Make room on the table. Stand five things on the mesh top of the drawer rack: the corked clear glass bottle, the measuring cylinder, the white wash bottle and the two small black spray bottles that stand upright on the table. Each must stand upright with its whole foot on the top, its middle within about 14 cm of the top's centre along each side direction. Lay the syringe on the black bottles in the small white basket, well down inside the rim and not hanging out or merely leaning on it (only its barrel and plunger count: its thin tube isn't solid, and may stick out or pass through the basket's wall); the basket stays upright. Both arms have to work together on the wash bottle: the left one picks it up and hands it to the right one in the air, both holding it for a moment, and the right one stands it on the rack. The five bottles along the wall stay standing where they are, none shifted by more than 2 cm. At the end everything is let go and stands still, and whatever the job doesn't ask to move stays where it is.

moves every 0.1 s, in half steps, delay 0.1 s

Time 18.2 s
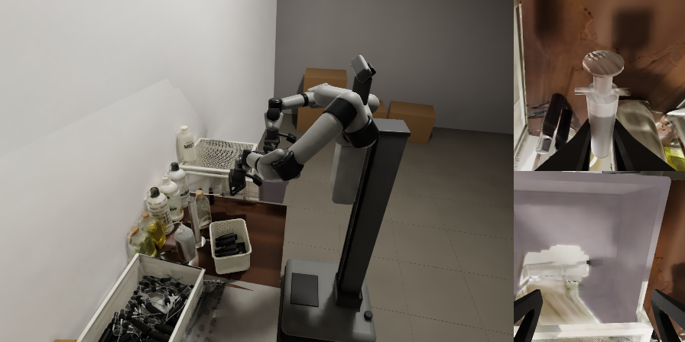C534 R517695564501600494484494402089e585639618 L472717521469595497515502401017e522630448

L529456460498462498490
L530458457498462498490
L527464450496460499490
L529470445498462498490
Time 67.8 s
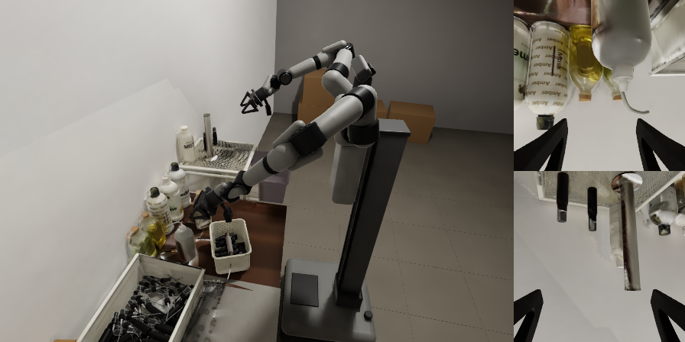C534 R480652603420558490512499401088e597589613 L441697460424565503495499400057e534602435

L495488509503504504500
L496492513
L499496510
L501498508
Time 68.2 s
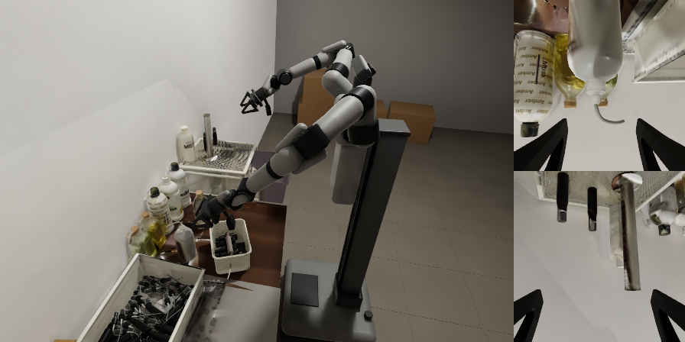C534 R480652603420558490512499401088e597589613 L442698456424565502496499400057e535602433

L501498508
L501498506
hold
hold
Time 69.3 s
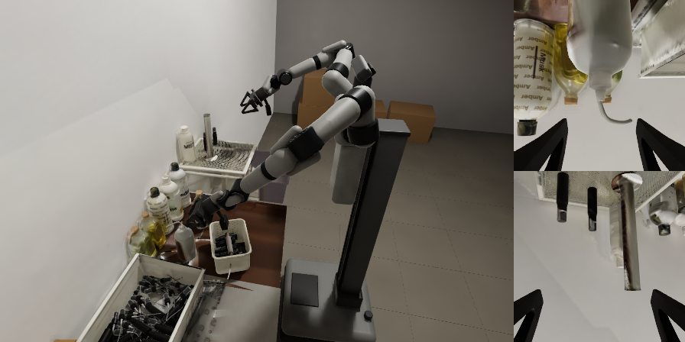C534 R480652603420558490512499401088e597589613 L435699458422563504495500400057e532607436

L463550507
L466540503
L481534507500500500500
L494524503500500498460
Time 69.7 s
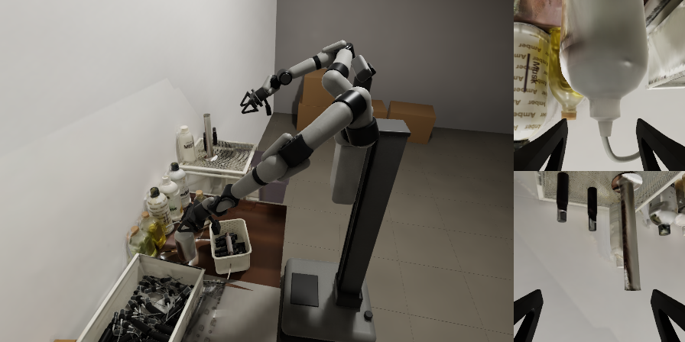C534 R480652603420558490512499401088e597589613 L427706459423563504495500400057e526615441

L500512498500500498460
L501504496500500500460
L501502496500498500477
L499502496500498500478
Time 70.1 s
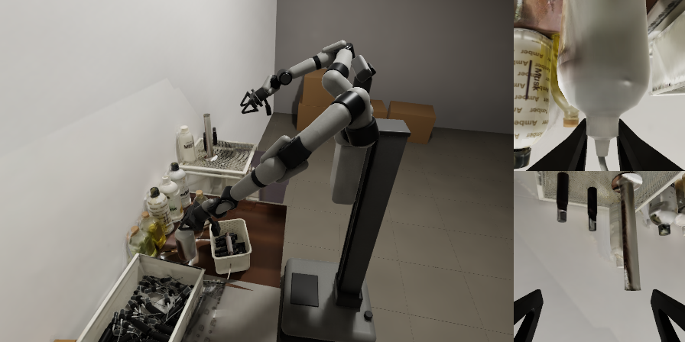C534 R480652603420558490512499401088e597589613 L427708460423564504495500400023e526617442

L499502496500498500478
L499484496
L499470496
L504444499
L503424495
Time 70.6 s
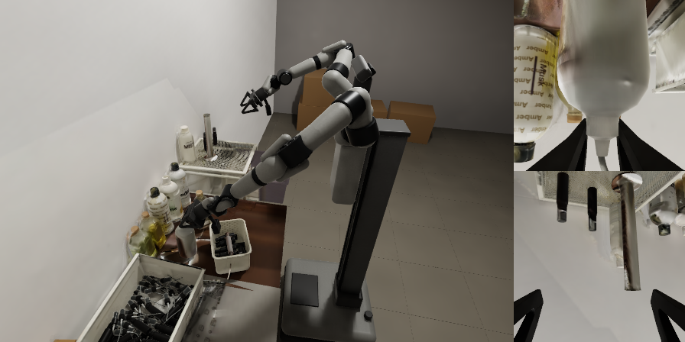C534 R480652603420558490512499401088e597589613 L428705462423564506494502400023e527614441

L512404498496508501490
L518388501496518501490
L530384512498524502490
L537384519500524502490
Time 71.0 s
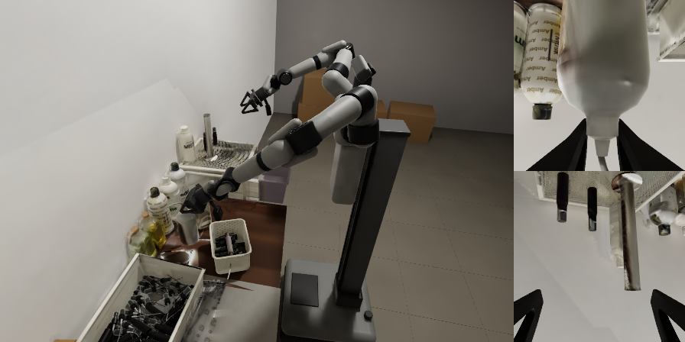C534 R480652603420558490512499401088e597589613 L430690463425565510488501401023e531602438

L553402533500524500490
L562410538498524502490
L571424549498526500490
L576432554498526500490
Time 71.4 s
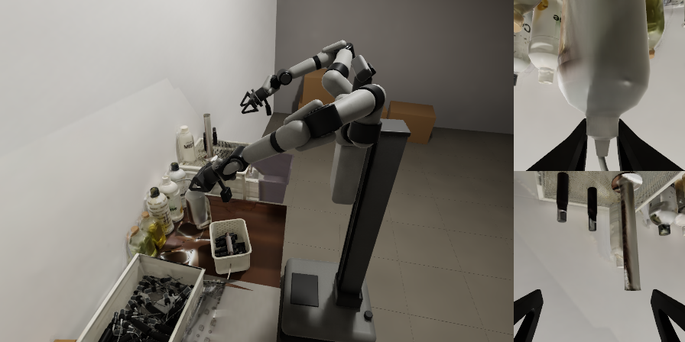C534 R480652603420558490512499401088e597589613 L442668472427564525468501405023e543587433

L566450551500520502490
L556466543500516500490
L552476539498516500490
L536484525498510500490
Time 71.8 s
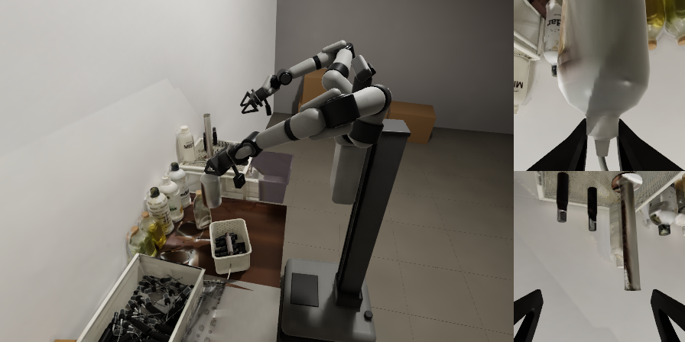C534 R480652603420558490512499401088e597589613 L455658483431564535454500411023e552580432

L532486530500510500490
L541490537500512498490
L552488551498516498490
L535490533498512500490
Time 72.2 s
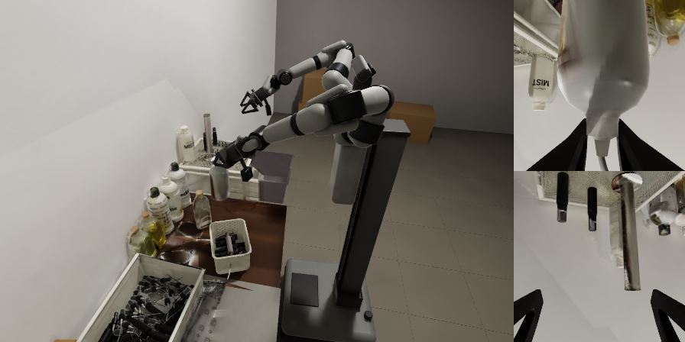C534 R480652603420558490512499401088e597589613 L463655491435564541447500415023e555577431

L524490529498510500490
L525494531500510500490
L528492541500512498490
L523494535500510498490
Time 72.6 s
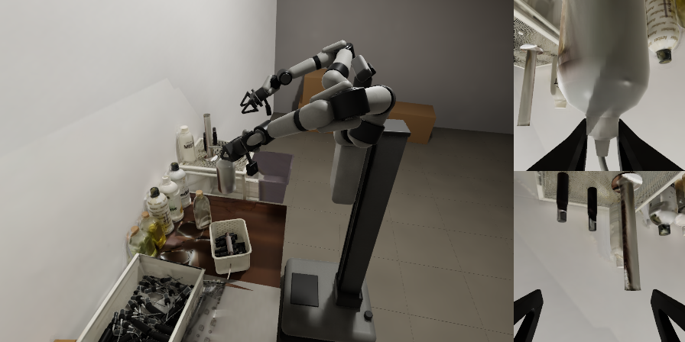C534 R480652603420558490512499401088e597589613 L468653498438564546441500420023e557576432

L516494526500508500490
L511494519
L506492517500506500490
L505490520500508500490
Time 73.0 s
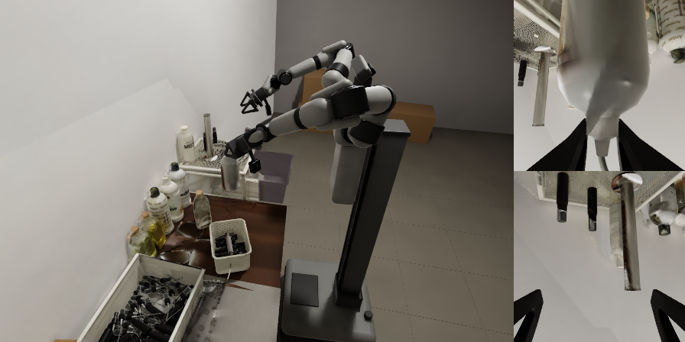C534 R480652603420558490512499401088e597589613 L471653502440564548437500422023e556575433

L503490520500508500490
L502494514
L499494508498504502490
L499494508
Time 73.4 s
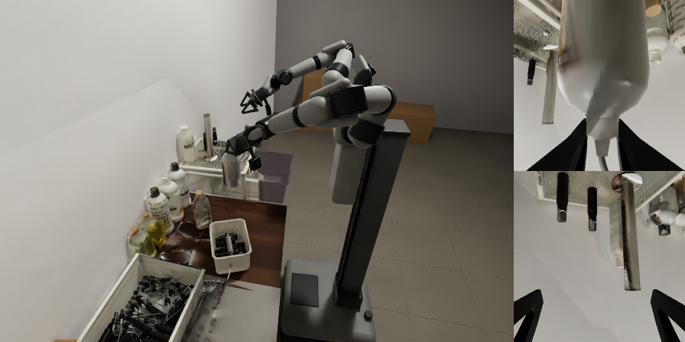C534 R480652603420558490512499401088e597589613 L472652505443564551434500425023e556575434

L502494512500504500490
L501494510
L501496506
L498496502
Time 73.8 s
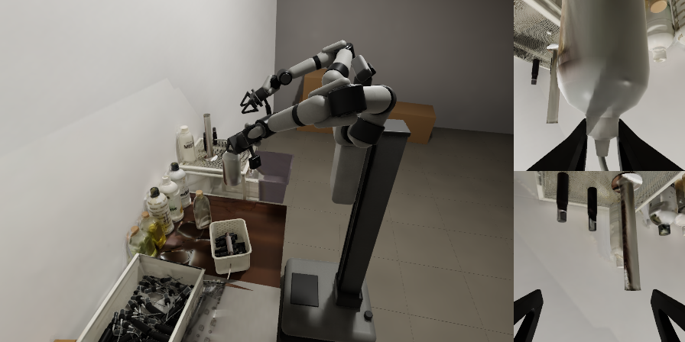C534 R480652603420558490512499401088e597589613 L472651507443564552433500426023e555574434

hold
L498496500
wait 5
R496502488498498500500e496504503
R490512459496490503500e489518508
R482524412492480503500e475534512
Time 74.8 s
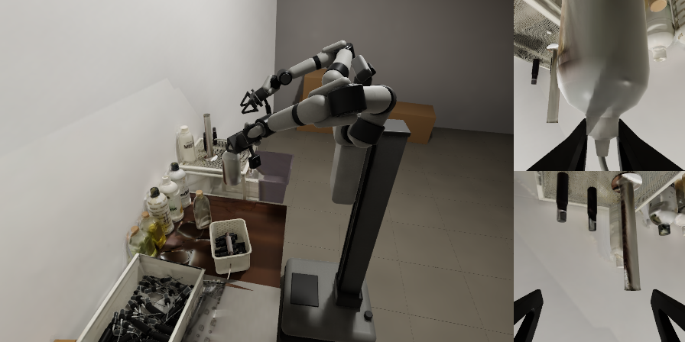C534 R480652602420558489513499401088e596590613 L472651507443564552432500426023e555574434

R475530362491470505500e458550514
R474526326491462507500e443554512
R481522295493456507500e430554504
R491510279495452511500e419550495
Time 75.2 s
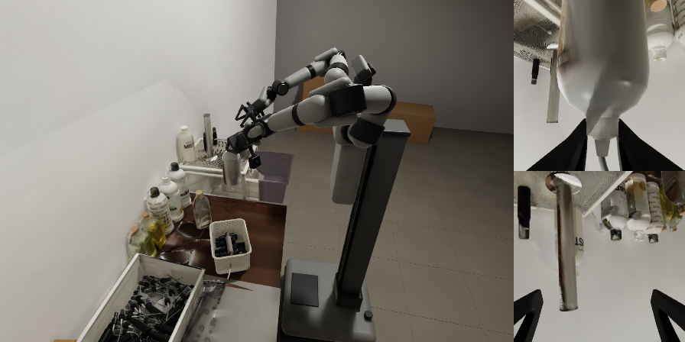C534 R477660573424556468535493406088e588599615 L472651507443564552432500426023e555574434

R506498281500450512500e415540486
R524498295502452512500e418530477
R536498321504458512500e428522474
R534496368503468510500e444514477
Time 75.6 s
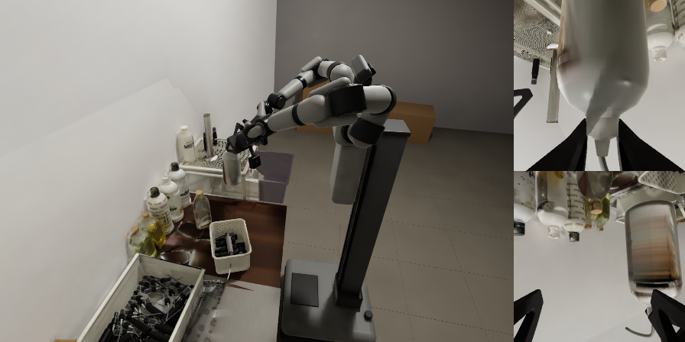C534 R480662531436551443564496423088e573606612 L472651507443564552432500426023e555574434

R523496422503480508500e466506485
R510498468503492504500e485502492
R499500494
hold
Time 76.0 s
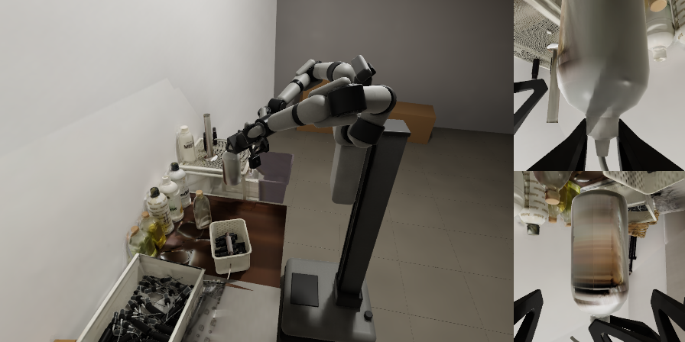C534 R484662517441550436573499432088e566608610 L472651507443564552432500426023e555574434

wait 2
R493508493
R488514486
R485516480
R483520482
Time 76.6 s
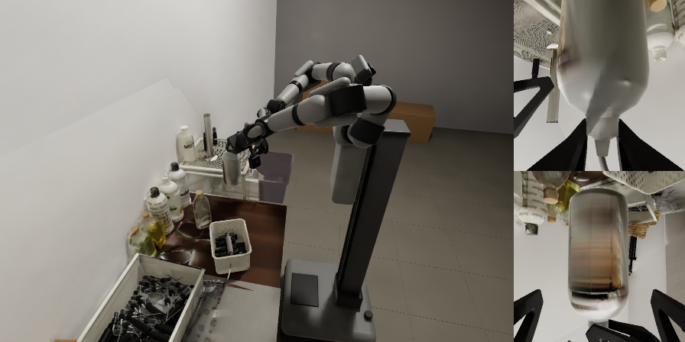C534 R483663515441550436573500432088e564610609 L472651507443564552432500426023e555574434

R483518480
R483516480
R485514482
R488510490
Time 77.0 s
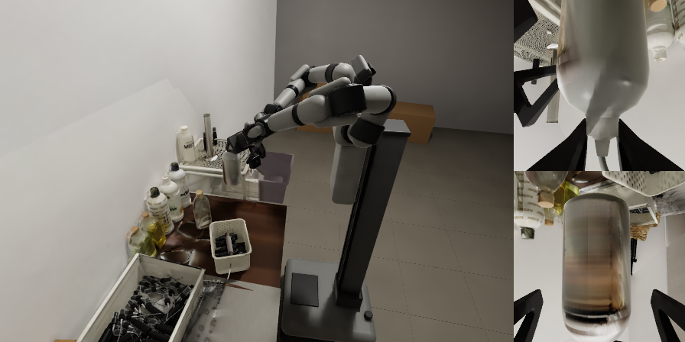C534 R480667511441550436573500432088e559613607 L472651507443564552432500426023e555574434

R489510491
R487510492
R486510490e484500488
R488508490e484498488
